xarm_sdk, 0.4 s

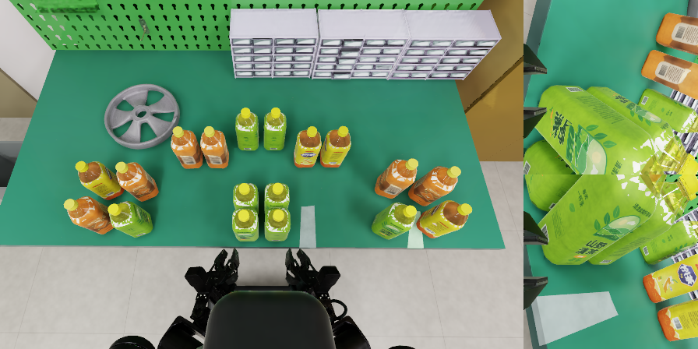R 282 -89 56, 86 24 -45, 4 -91 -41, 33. L 275 120 58, 88 -16 -45, 4 -91 42, 33. Camera 151 5 1034, 38 2 -92, 3 -100 -1
right.set_servo_cartesian([281.5, -88.6, 56.2, -137.7, -52.1, -33.5])
right.set_gripper_position(267)
left.set_servo_cartesian([275.0, 120.2, 57.6, 136.9, -52.4, 39.3])
left.set_gripper_position(269)

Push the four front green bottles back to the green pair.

right.set_servo_cartesian([278.7, -59.5, 50.9, -137.3, -52.1, -33.2])
right.set_gripper_position(264)
left.set_servo_cartesian([274.5, 90.7, 52.0, 137.1, -52.1, 38.5])
left.set_gripper_position(267)
